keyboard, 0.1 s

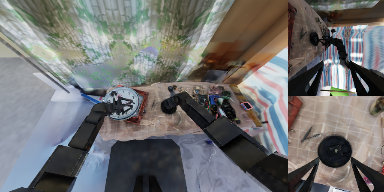R 209 626 304, -8 97 24, 94 0 35, 82. L -70 478 227, 97 6 25, 7 -100 -1, 68. Base. Camera 700, 1 86 51, 100 -1 0

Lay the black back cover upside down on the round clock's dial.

L> d2 l1
